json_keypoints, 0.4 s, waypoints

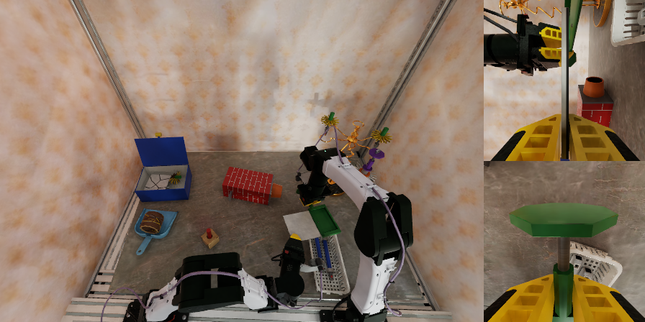R 358 -210 130, -2 0 -100, 29 -96 -1, 14. L 215 -134 135, 97 -26 0, 1 1 -100, 5. Camera -86 24 823, 69 3 -72, 4 -100 -1
{"right": {"points": [360.4, -210.5, 249.7, 353.4, -194.2, 129.8, 363.3, -226.7, 129.6]}, "left": {"points": [99.6, -103.3, 134.3, 215.6, -134.2, 122.5, 215.4, -134.4, 147.4]}}

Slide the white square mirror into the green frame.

{"right": {"points": [360.3, -210.5, 249.8, 355.4, -200.9, 129.9, 361.2, -220.0, 129.8]}, "left": {"points": [100.1, -106.2, 130.9, 216.8, -134.1, 120.2, 216.8, -134.3, 140.2]}}
